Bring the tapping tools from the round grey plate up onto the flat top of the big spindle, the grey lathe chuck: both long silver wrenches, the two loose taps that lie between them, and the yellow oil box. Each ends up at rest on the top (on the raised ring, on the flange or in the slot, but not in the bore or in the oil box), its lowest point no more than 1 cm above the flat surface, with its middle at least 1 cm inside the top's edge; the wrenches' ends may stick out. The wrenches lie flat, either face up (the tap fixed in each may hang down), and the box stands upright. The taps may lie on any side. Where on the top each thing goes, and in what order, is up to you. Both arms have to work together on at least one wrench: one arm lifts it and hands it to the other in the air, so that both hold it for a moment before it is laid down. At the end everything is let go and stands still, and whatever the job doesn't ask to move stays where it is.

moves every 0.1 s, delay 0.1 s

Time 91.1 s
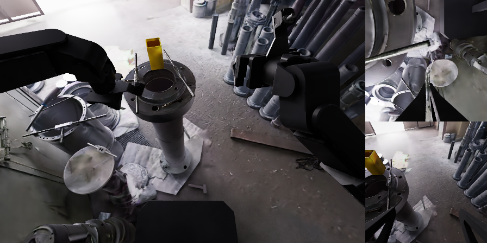C560 R543570335483550585598500519089e609580261 L452602323500600499494499400005e391531285

L527485516501492501495
L529489517501492500495e523484524
L529491520501492500495e526480525
L525494521501492502495
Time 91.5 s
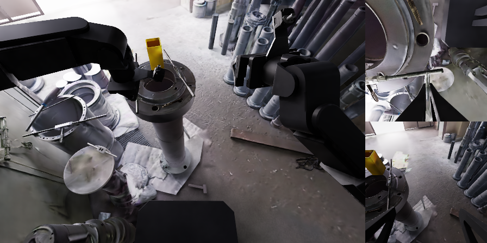C560 R543570335483550585598500519089e609580261 L464598327501600499504499400005e398529292

L525498521501491502495
L525506518500493501495
L522510517500495501495e529491519
L516510516500496501495e527487517
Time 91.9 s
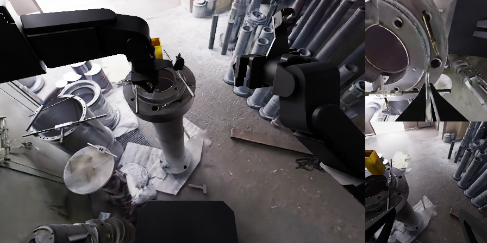C560 R543570335483550585598500519089e609580261 L478600334502600499515499401005e410527300

L508506516501497503495
L506503515502496501495
L502506509
L498508505e507493504
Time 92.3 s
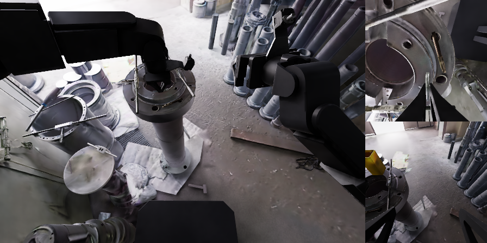C560 R543570335483550585598500519089e609580261 L483602338501600500517500401005e417526305

L494509504e505491503
L491508503500499503495
L494504506
L497504505
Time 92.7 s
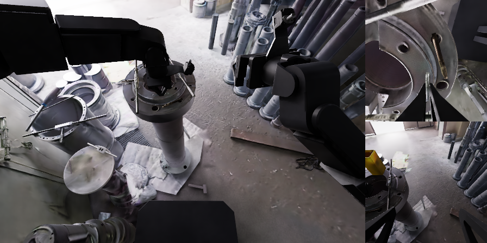C560 R543570335483550585598500519089e609580261 L482606337500600499518499402005e419525305

L497506504
L496504503
L494502503
L494502502e501494501
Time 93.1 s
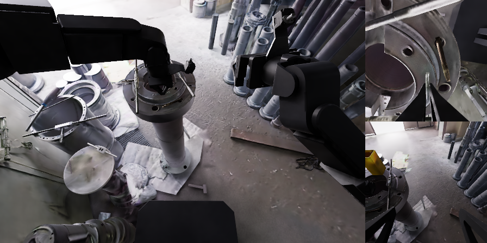C560 R543570335483550585598500519089e609580261 L483606339501600500518499402005e420525306

L494502502e501494501
L494501502
L496498504
L496498503
